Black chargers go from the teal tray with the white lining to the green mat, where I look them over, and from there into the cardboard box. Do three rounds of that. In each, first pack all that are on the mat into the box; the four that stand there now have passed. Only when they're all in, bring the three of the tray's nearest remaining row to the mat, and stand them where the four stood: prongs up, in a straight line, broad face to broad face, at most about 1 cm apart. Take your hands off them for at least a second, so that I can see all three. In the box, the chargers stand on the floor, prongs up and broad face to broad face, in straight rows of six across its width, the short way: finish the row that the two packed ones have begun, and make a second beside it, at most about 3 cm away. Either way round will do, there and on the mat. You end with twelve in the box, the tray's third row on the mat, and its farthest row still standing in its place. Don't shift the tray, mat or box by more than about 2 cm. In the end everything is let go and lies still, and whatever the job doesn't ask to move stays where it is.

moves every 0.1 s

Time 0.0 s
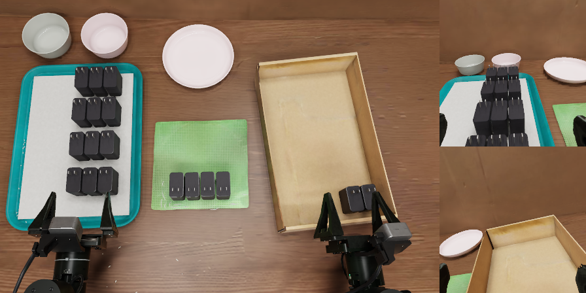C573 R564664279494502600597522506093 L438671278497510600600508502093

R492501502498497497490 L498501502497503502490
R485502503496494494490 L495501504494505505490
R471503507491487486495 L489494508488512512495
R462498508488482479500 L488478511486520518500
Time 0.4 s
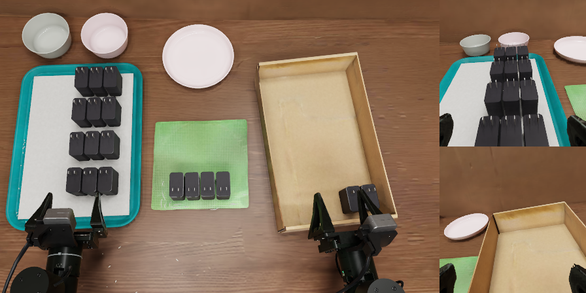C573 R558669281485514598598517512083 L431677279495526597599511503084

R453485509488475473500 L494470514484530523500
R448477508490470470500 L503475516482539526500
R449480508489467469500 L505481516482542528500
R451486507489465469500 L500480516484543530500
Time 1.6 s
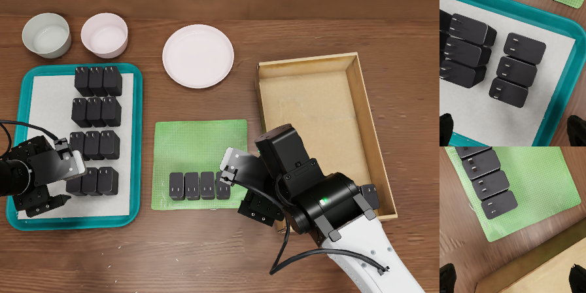C573 R518673286474594523534487593083 L425677289519597517530511405084

R462519513489467473500 L476508513483526526500
R464526514489468474500 L478509513485523522500
R468532514493475481500 L477512507491513515500
R470536515497481488500 L477516505495506509500
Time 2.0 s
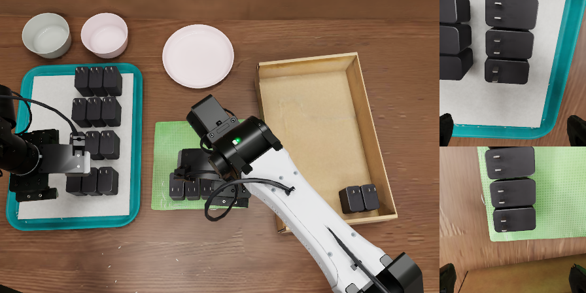C573 R507683290495600503504497600083 L420682290502600498509498400084

R483531506498489493500 L487511503498504505500
R491526501498493495500 L497508503499504502500
R499515502499497498500 L501506502499504501500
R504511504499499498500 L501504503499503501500
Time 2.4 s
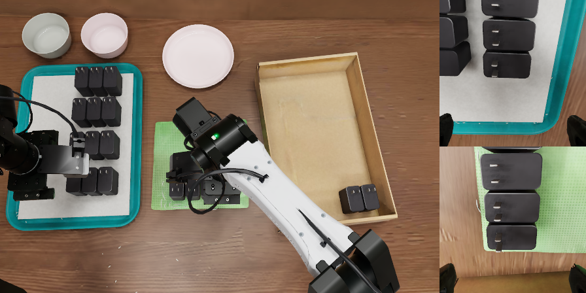C573 R504689291499600501498499600083 L419684290500600497507497400084

R506510502 L500504503
R505510501 L500504503
R505510501 L501503503
R505510500 L501503503
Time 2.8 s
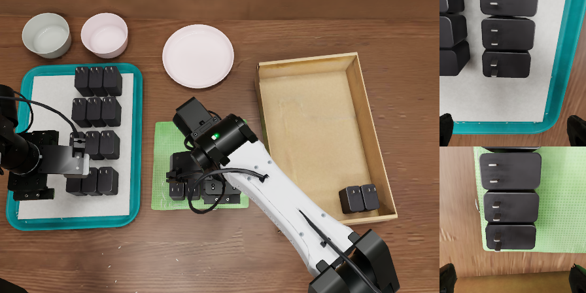C573 R504689291499600501498499600083 L419684290499600496506496400084

R504510500 L501503503
R504510500 L500501503
R503508501
R503506500
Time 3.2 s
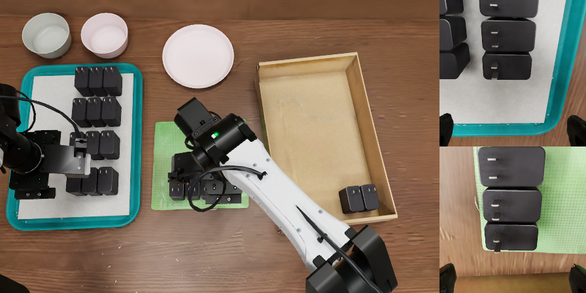C573 R505691291501600500498500600083 L419685291499600496505496400084

R501503500
L499499502
L499499502
hold
L500498502
L500498501
L499498501
L499498501
L500498501
L499498501
L499498501
L500498501
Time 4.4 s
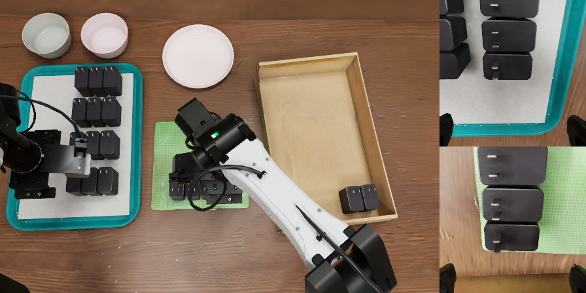C573 R505692291501600499497501600083 L419685291499600496505496400084

L500499501
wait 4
R496509496500499500500
R492518491501498500500
R499527492499499499500
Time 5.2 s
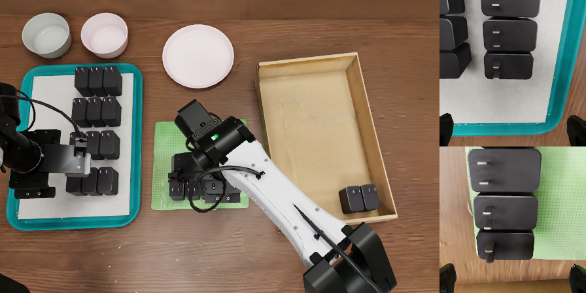C573 R504695292500600502497498600083 L419685291499600496505496400084

R506529493498501498500
R506519496
R506510496
R503503497
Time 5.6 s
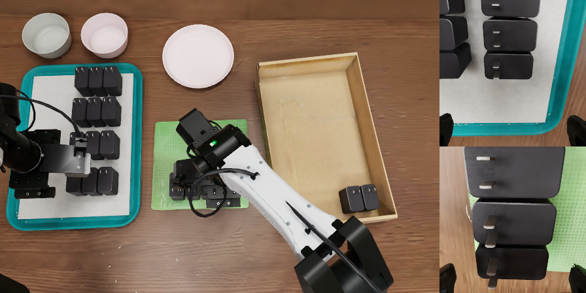C573 R505701291501600500496500600083 L419685291499600496505496400084

R502502498
R503502498
R503502498
R502506498
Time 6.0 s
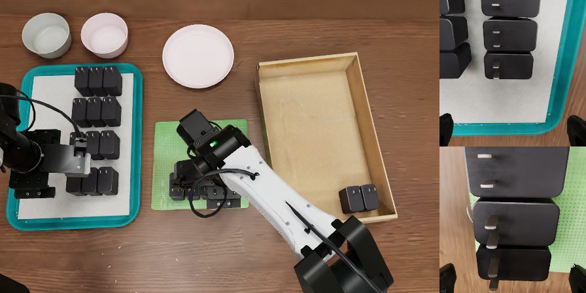C573 R505702291501600500496500600083 L419685291499600496505496400084

R501511499
R501514499
R501516499
R502512498
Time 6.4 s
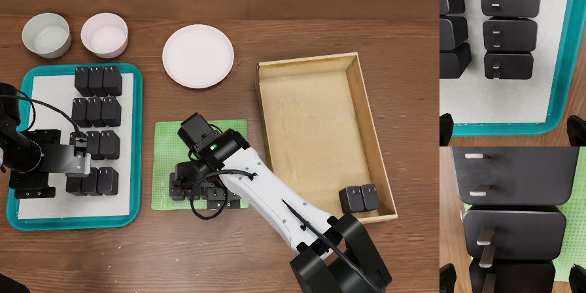C573 R505705291501600501496499600083 L419685291499600496505496400084

R502507498
R501502499
hold
hold
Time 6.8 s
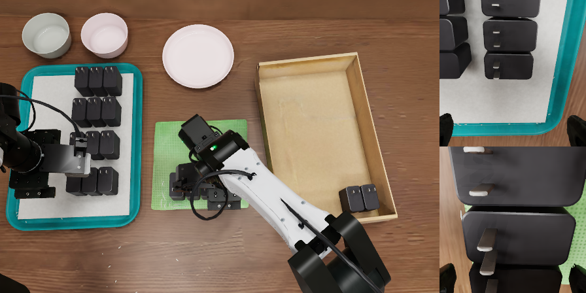C573 R506706290501600500496500600083 L419685291499600496505496400084

R497495502501501501460
R494490503503500503460
R494490503503500503479
R494490502502500502486
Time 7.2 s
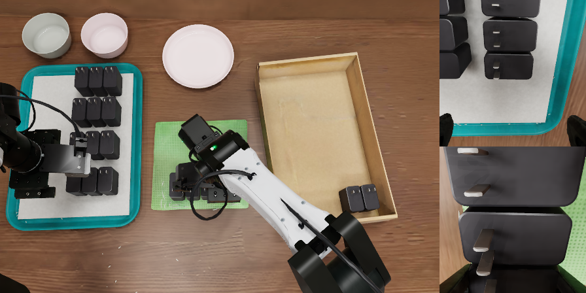C573 R505706290501600500497500600056 L419685291499600496505496400084

R495490502502500502486
R495490502502500502486
R498478504503500503490
R502465507504501504490
R509441506504500504490
R514417508506499505490
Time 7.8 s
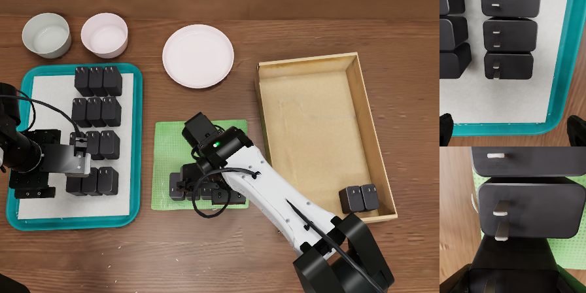C573 R509704288505600496499504600056 L419685291499600496505496400084

R526405510508497508490
R538407509508495508490
R560435501505493506490
R573462496502491504490
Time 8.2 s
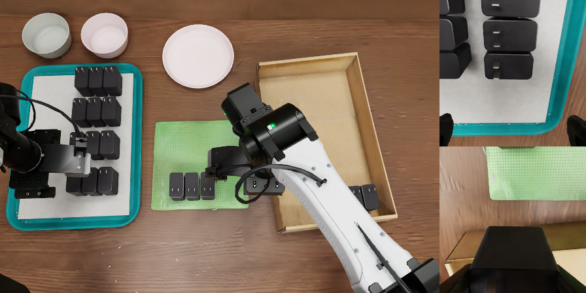C573 R526677290502600500501500600056 L419685291499600496505496400084

R581482489499490502490
R584493485496488501490
R579495487497487501490
R575494488498486502490
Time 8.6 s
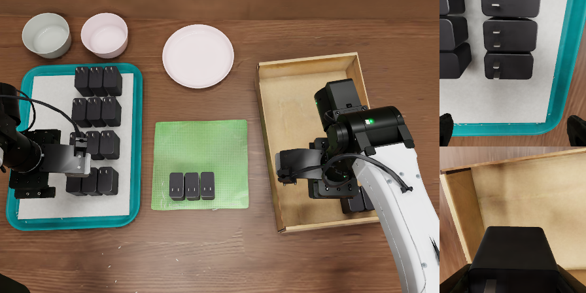C573 R556676287502600495500505600056 L419685291499600496505496400084

R561503492498486502490
R550512494498487502490
R530515496498488501490
R516515497499490501490
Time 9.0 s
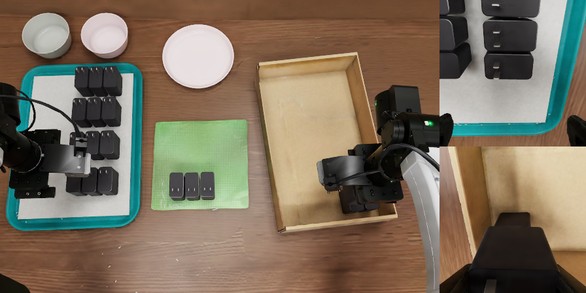C573 R572680286502600493494507600056 L419685291499600496505496400084

R505510497499492501490
R502506497499495501490
R501502498499496501490
R500501499499497501490
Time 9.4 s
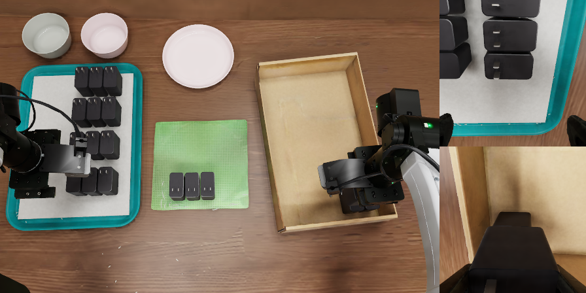C573 R573682285502600492491508599056 L419685291499600496505496400084

hold
hold
hold
hold
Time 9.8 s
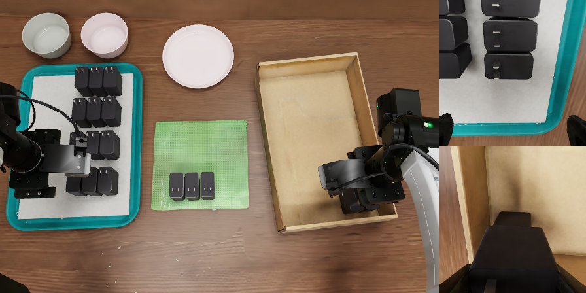C573 R573682285502600492489508599056 L419685291499600496505496400084

hold
hold
R491502498503499500490
R483504495505497500490
